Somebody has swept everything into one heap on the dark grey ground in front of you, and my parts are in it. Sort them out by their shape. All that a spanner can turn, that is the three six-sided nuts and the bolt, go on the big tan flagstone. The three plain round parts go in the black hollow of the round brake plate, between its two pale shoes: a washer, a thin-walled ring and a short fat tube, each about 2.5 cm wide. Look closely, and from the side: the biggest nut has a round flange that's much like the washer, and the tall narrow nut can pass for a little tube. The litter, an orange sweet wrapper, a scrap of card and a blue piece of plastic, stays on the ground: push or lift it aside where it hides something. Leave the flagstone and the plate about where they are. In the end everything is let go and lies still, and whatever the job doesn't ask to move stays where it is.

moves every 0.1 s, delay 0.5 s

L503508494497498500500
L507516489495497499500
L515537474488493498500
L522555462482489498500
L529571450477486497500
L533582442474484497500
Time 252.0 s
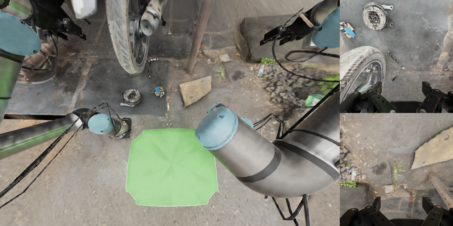C571 R621586371501588548400502499087 L385583376502586550400502500087

L538588439472483497500
L541591439471482497500
L546589444472483497500
L549586450474484497500
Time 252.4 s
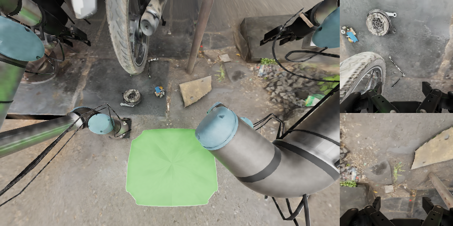C571 R621586371501588548400502499087 L389592369501591541400503494087

L555582459480487498500
L559578467485491499500
L560571476491494500500
L560565482495497500500
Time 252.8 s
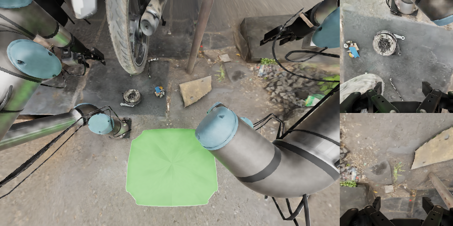C571 R621586371501588548400502499087 L398614355499598519402503479087

L548550488497498500500
L537537492
L523523495
L513514497
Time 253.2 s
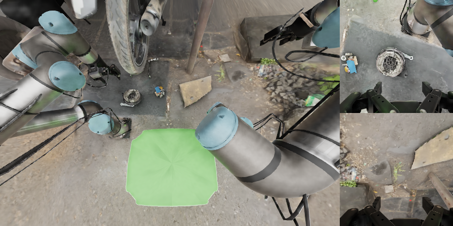C571 R621586371501588548400502499087 L412633346500600502405501469087

L507507498
L503504499
L502502499
hold
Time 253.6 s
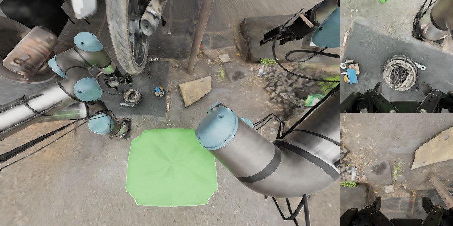C571 R621586371501588548400502499087 L423645343500600500405500467087

hold
hold
hold
hold
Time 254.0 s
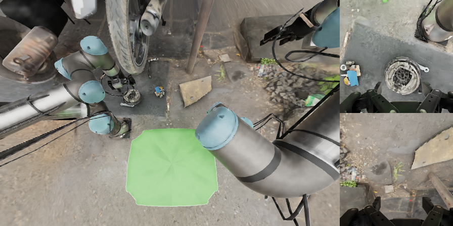C571 R621586371501588548400502499087 L424646343500600500406500467087

L508503502
L517505503
L538513506
L557519509
L571524515
L580527519
L582527528
L582527535
L578527546
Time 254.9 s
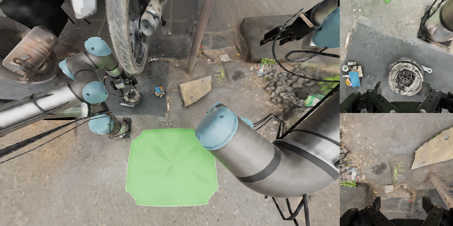C571 R621586371501588548400502499087 L430648344500600500406500467087

L575527554
L566524557
L558522558
L544517547
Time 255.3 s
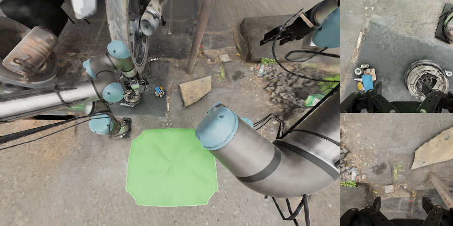C571 R621586371501588548400502499087 L449655349500600500406500467087

L532512535
L519508523
L511504513
L506502507
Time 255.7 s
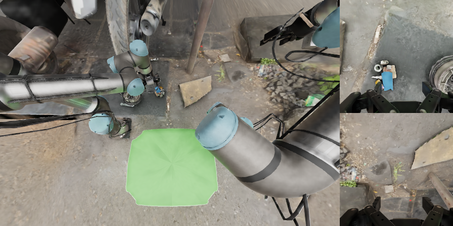C571 R621586371501588548400502499087 L466661361500600500406500467087

L503500504
L501499503
L501499502
hold
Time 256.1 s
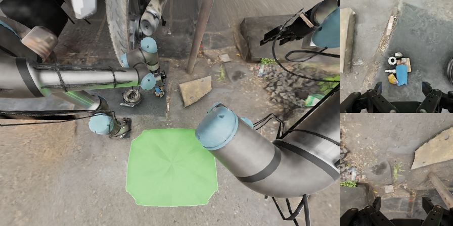C571 R621586371501588548400502499087 L473664369500600500406500467087

hold
hold
hold
hold
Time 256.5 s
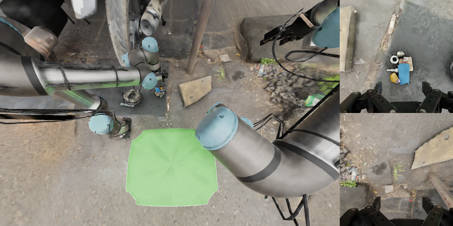C571 R621586371501588548400502499087 L474664370500600500406500467087

L502503493500500500460
L504505486500499500460
L509512468500499500460
L514518452500498500490
L516520445500498500460
L517521444500497500471
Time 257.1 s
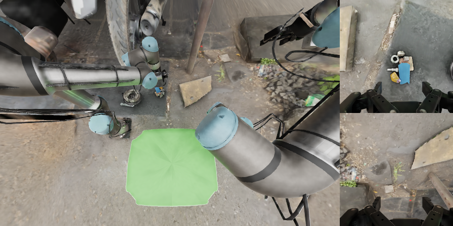C571 R621586371501588548400502499087 L474664370500600500406500467087

L513517455500498500485
L510513466500498500490
L506508478500499500492
L503505487
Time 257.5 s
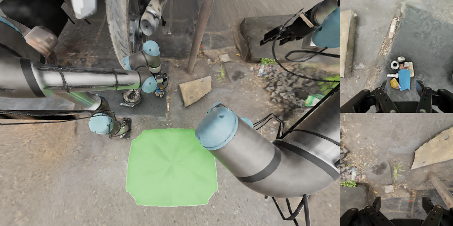C571 R621586371501588548400502499087 L477667362500600500406500466052

L501502493
L500501496
L500501498
hold
